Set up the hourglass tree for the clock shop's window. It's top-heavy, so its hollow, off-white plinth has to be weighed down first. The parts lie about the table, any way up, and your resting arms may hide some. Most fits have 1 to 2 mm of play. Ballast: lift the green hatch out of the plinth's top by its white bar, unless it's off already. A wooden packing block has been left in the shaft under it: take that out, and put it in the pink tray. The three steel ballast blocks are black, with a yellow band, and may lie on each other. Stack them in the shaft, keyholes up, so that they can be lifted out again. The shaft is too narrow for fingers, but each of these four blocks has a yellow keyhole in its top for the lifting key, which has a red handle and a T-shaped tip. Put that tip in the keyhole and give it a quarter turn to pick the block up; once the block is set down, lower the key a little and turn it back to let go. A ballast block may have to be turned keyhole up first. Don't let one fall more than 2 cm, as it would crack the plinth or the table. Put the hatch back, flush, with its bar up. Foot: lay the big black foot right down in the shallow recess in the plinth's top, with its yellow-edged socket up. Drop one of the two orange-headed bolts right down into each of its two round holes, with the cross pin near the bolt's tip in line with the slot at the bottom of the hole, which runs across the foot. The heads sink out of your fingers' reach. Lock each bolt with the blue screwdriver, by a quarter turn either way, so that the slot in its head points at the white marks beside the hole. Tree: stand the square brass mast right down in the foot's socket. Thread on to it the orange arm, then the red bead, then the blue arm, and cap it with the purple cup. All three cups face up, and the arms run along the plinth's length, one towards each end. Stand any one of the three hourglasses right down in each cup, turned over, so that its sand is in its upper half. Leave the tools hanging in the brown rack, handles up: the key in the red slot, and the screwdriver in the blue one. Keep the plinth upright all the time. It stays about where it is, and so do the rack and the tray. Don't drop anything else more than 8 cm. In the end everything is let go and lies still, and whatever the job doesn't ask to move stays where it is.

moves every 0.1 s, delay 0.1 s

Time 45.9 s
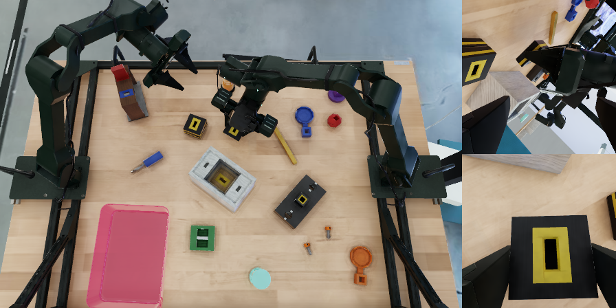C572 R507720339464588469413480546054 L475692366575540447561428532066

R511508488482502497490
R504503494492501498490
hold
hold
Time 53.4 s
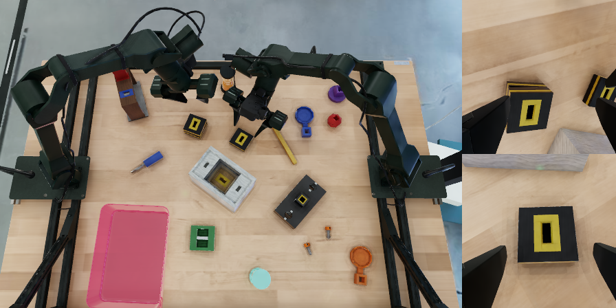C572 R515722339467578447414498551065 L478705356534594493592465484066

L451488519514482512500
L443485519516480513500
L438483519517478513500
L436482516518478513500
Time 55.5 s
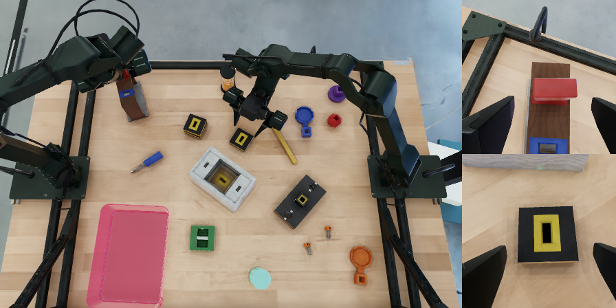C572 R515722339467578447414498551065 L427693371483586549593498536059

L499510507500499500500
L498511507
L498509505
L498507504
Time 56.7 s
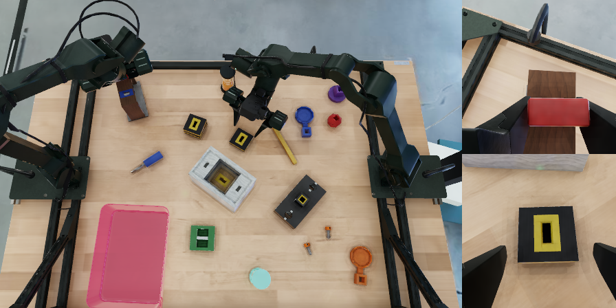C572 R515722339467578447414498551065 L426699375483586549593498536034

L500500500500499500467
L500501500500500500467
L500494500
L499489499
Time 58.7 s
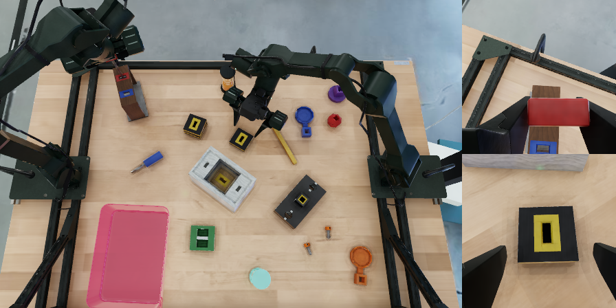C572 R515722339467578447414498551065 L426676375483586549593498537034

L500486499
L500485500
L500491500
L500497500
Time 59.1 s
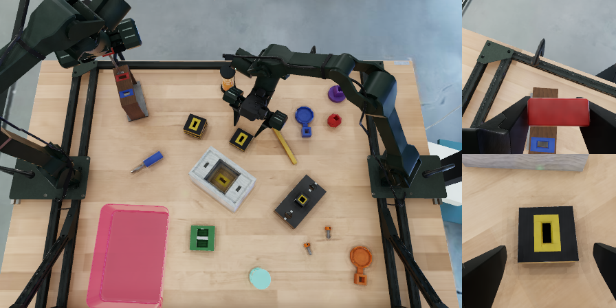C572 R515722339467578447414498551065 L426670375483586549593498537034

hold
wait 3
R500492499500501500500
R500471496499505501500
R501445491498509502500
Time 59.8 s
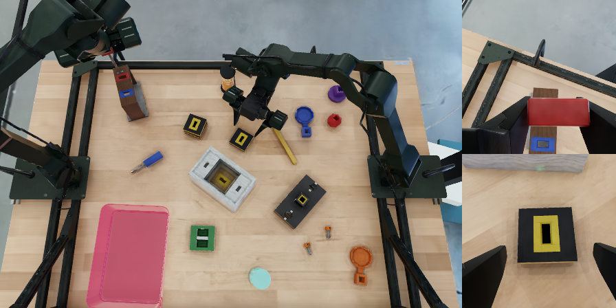C572 R515720339466578448415497552065 L426670375482586549593498537034

R505426485496512503500
R510415479495514504500
R517416475494514504500
R521426475493512504500
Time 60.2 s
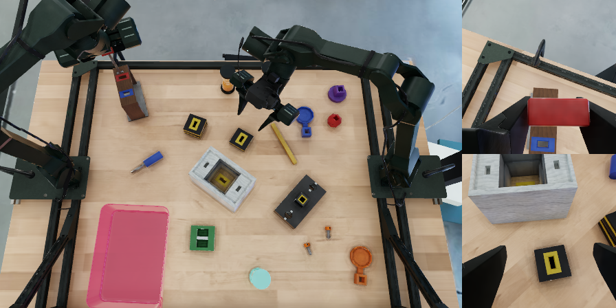C572 R517690333454574451425497566065 L426670375483586549593498537034

R521442477494509503500
R515465485496506502500
R507486494498503500500
R502498499
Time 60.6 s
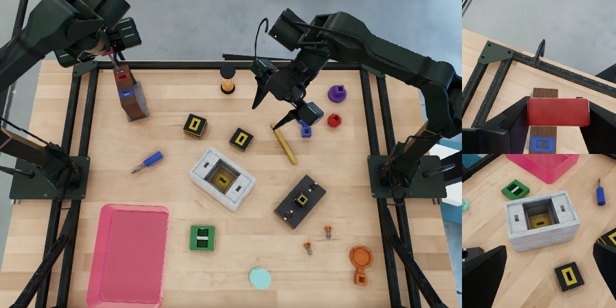C572 R524669325445569452433499574065 L426670375483586549593498537034

hold
hold
hold
L504499499500501500490
L517498497500505500490
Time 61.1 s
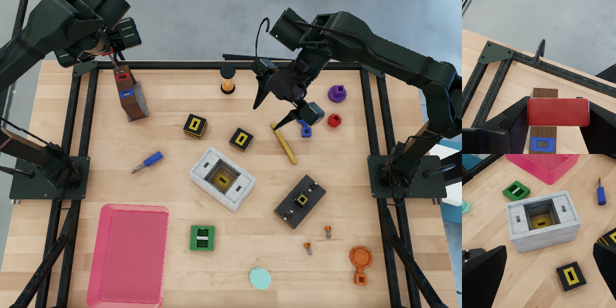C572 R524669325445569452433500575065 L426670375483586549593498537034

L534498494500510500490
L550498487500515500490
L563498479499518501490
L573499469499522501490
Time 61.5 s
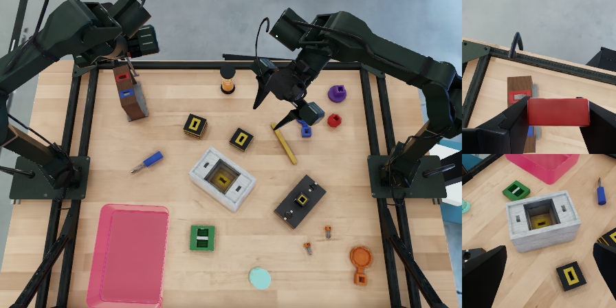C572 R524669325446569452433500575065 L441669371490586550598499521034

L578500456500524500490
L579501443500526501490
L576504432500526501490
L569505423499526501490
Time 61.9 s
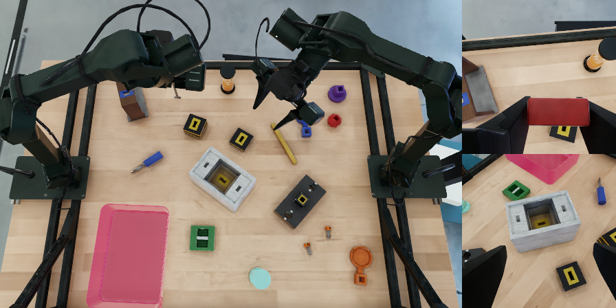C572 R524669325446569452433500575065 L472670352507586550599500487034

L559506418499525501490
L547507418500523500490
L536508422500520500490
L525508432500517501490
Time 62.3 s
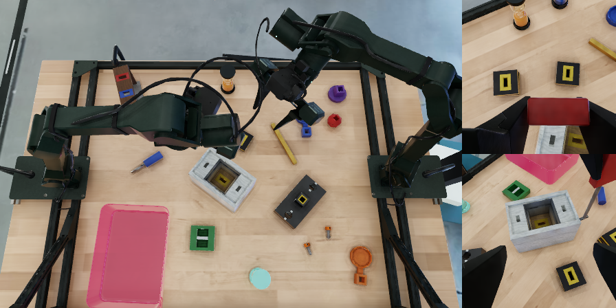C572 R524669325446569452433500575065 L494673319522587545589501454034

L516505448500512500490
L508504469500507500490
L503501488
hold
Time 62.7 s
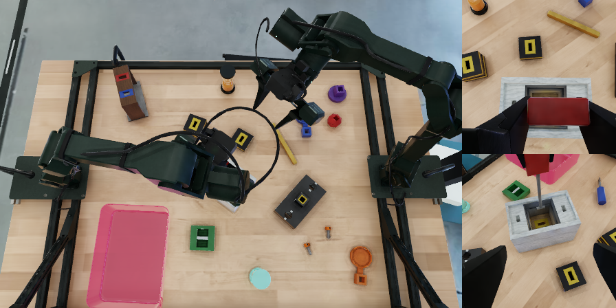C572 R524669325446569452433500575065 L500675301528587541581501442034

hold
hold
hold
L500506500
L500510501
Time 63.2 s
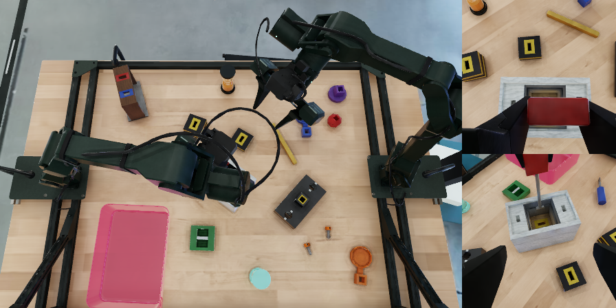C572 R524669325446569452433500575065 L500675301528587541581501442034

L500509501
L500507501
L500507500
L500508500
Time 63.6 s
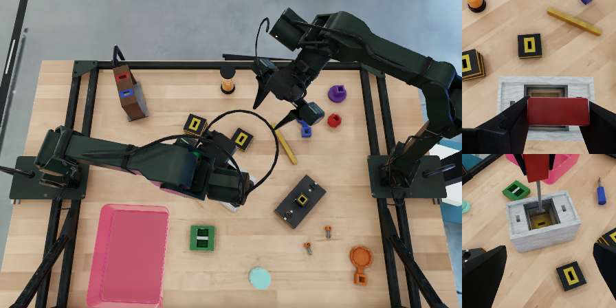C572 R524669325446569452433500575065 L500679301528587541581501442034

L500508500
L499507501
L500507501
L500506501
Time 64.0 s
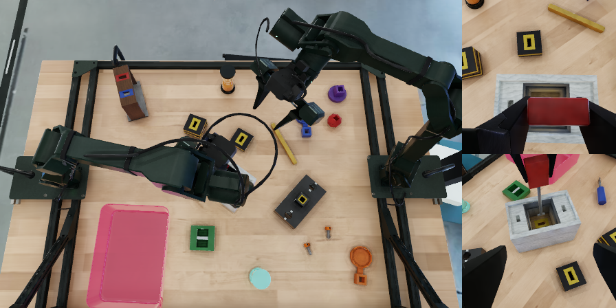C572 R524669325446569452433500575065 L500682301528587541581501442034

L500506500500499500490
L499505499
L500504500
L500504500
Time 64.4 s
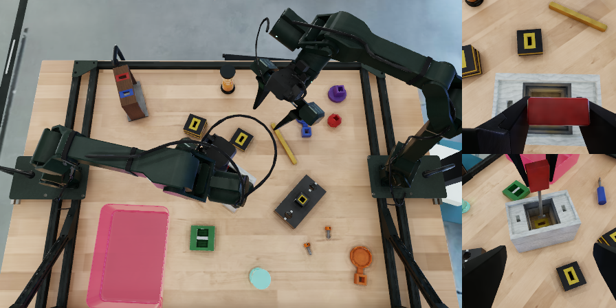C572 R524669325446569452433500575065 L500684301528587541582501442034

L500504500
L500504500
L500504501
L499504501
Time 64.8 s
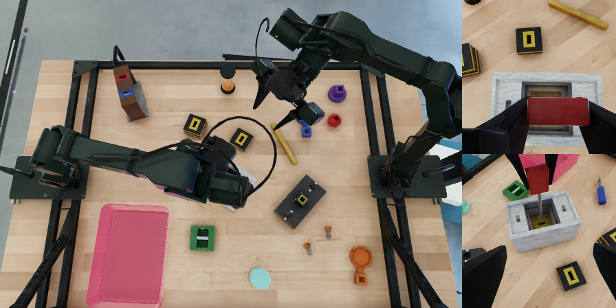C572 R524669325446569452433500575065 L500686301528587541582501442034

L499504500
L500504500
L500504500
L500505500500500499490
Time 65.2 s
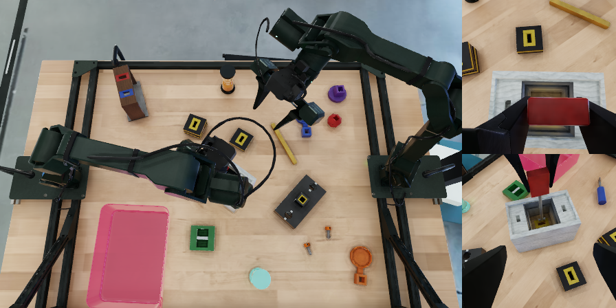C572 R524669325446569452433500575065 L500687301528587541582501442034

L500502500
L499501500
hold
hold
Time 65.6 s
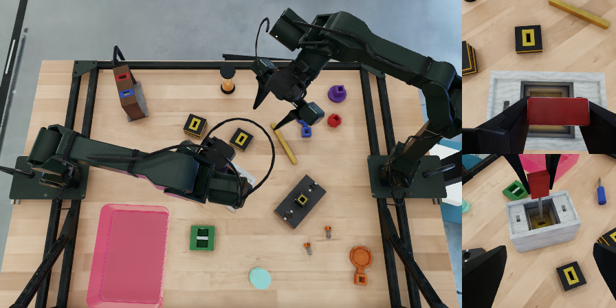C572 R524669325446569452433500575065 L500688302529586541582500442034

hold
hold
L500502500
L500502501
L500504500
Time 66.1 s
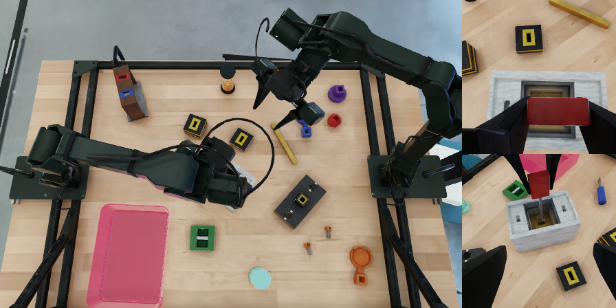C572 R524669325446569452433500575065 L500688302529586542582500442034

L500503500499499500490
L501503500
L501503500
L500504500
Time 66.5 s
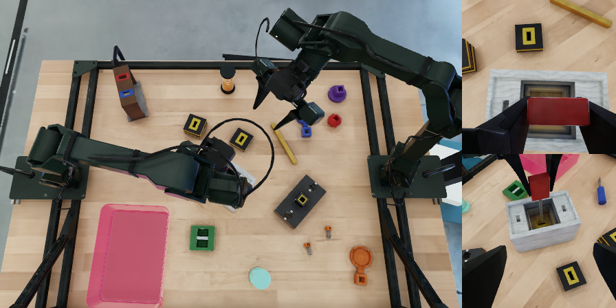C572 R524669325446569452433500575065 L500690302529587541582500443034

L500504500
L500503499
L500503499
L500504500
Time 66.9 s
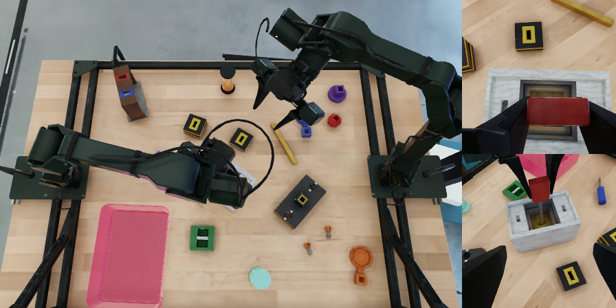C572 R524669325446569452433500575065 L500691302528587541582500443034

L500504500
L500503500
L500503499
L500504499
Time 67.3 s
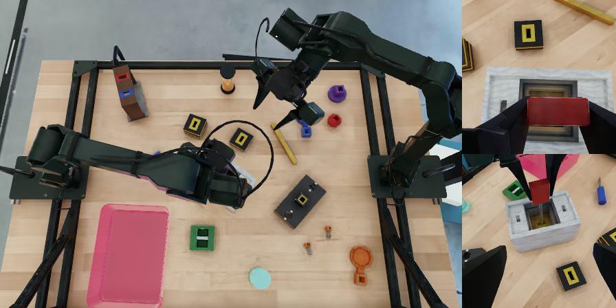C572 R524669325446569452433500575065 L500692302528587541582500443034

L500503500
L500502500
hold
hold
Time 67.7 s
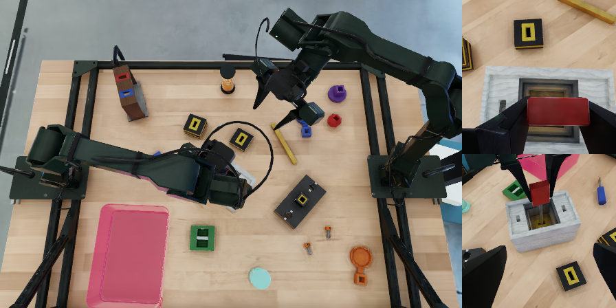C572 R524669325446569452433500575065 L500693302528587541582500443034

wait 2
L501500499501508500490
L501500500501515500490
L501500499501519500490
L500501500500519501490
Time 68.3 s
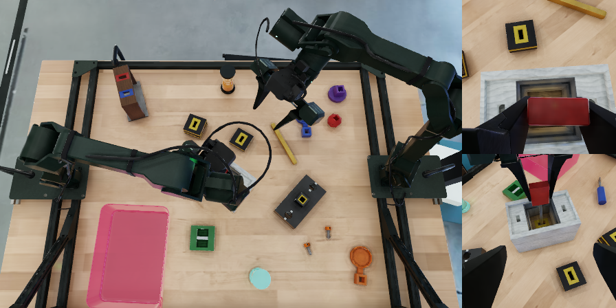C572 R524669325446569452433500575065 L500693302534586537574500433034

L500500499501519501490
L501500499501519500490
L501500499501519500490
L500501499500519501490
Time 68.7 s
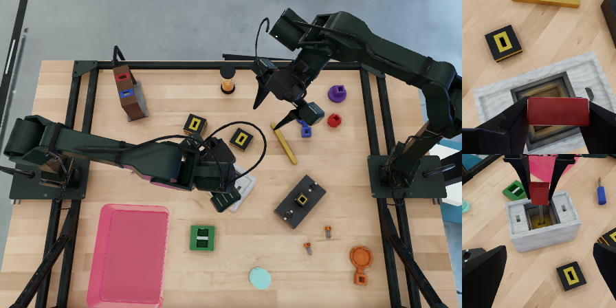C572 R524669325446569452433500575065 L500693301542587527554500416034

L500500499501519500490
L500500499501519500490
L500500500501519500490
L500500499500519501490
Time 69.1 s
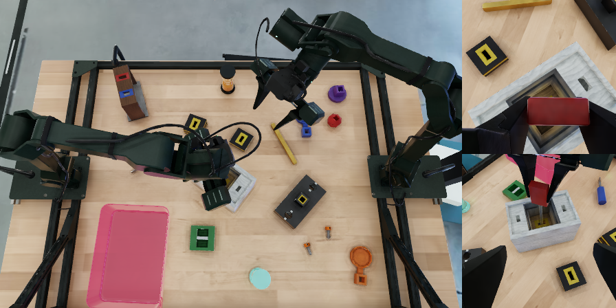C572 R524669325446569452433500575065 L500694301547587515531500405034

L500500499501519501490
L500500499501519500490
L500500499501519500490
L500500499500518500490
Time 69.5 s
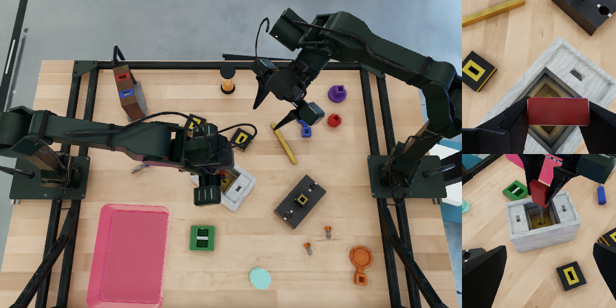C572 R524669325446569452433500575065 L499694301549587503505501400034

L500499499501518500490
L500500499501519500490
L500499499501519500490
L500500499501519501490
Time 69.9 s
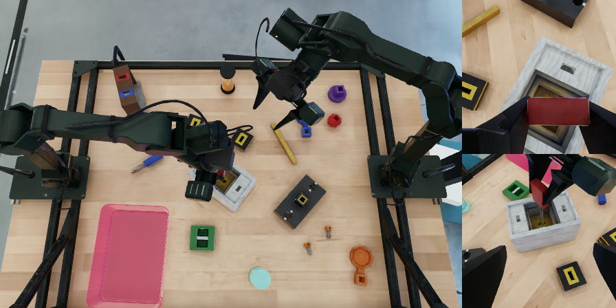C572 R524669325446569452433500575065 L499693301548587490479500402034

L500500499501519501490
L500501499500519501490
L499500500500519500490
L499501500501519500490
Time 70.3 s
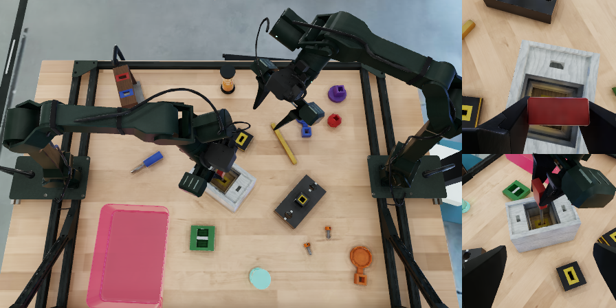C572 R524669325446569452433500575065 L499693301543588480458500409034

L500500499501511500490
L500499499500504500490
L500498500
L500497500
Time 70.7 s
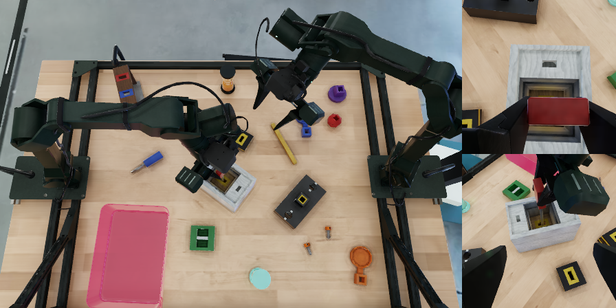C572 R524669325446569452433500575065 L499693301539588473443500418034

L501496500
L500496499
L500492500
L500488500
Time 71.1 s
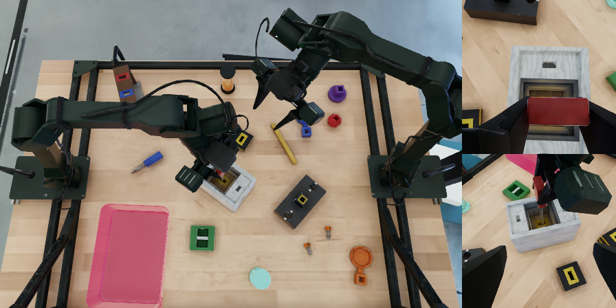C572 R524669325446569452433500575065 L499692301539588472443500418034

L500485500
L500486500
L500486500
L500486500
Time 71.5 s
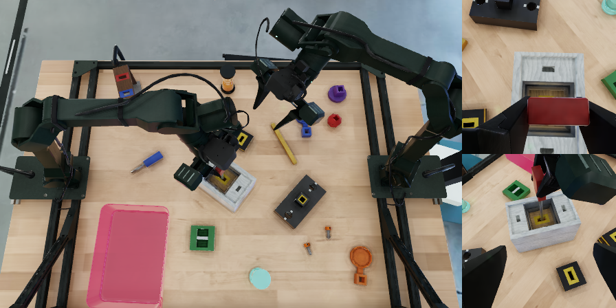C572 R524669325446569452433500575065 L499687301539588472443500418034

L499487500
L500486500
L500486500
L500487500
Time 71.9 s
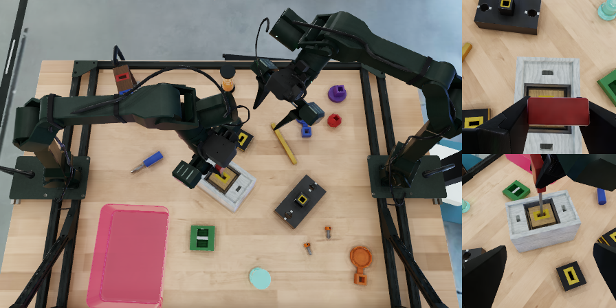C572 R524669325446569452433500575065 L499681301539588472443500418034

L499487500
L499486500
L500486499
L500486499
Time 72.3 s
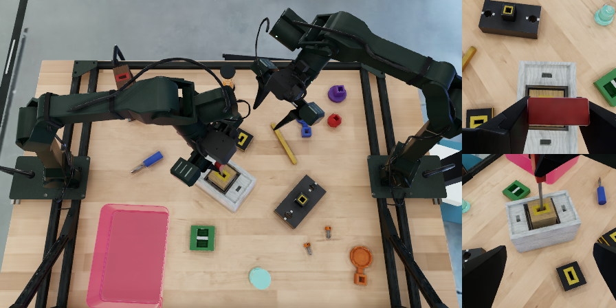C572 R524669325446569452433500575065 L499676301539588472443500418034

L500487500
L499487500
L499487500
L500487499
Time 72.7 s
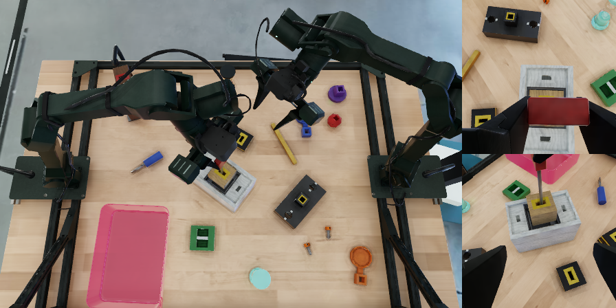C572 R524669325446569452433500575065 L499671301539588472443500418034

L500492499
L500497500
hold
hold
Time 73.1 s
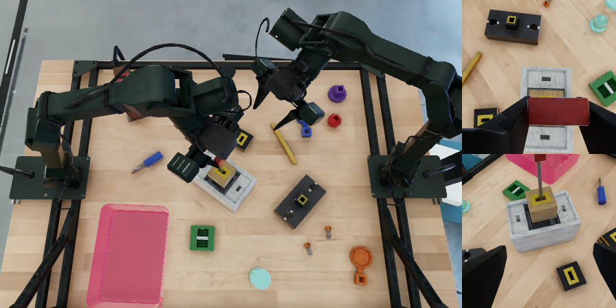C572 R524669325446569452433500575065 L499668301539588472443500418034

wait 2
L498499493500502500490
L491498473500508501490
L480497448500516501490
L467495428500524500490
L454495417500529500490
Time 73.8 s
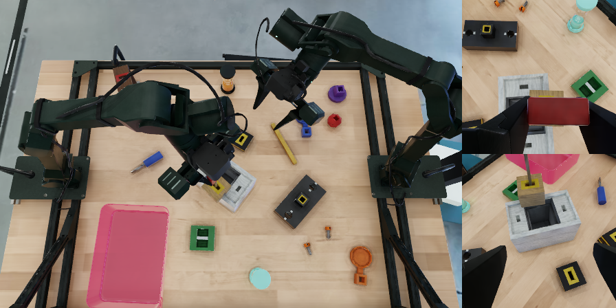C572 R524669325446569452433500575065 L494667287534588467431499427034

L441496414499532501490
L430497419500534501490
L424496430500533501490
L425497444500531501490
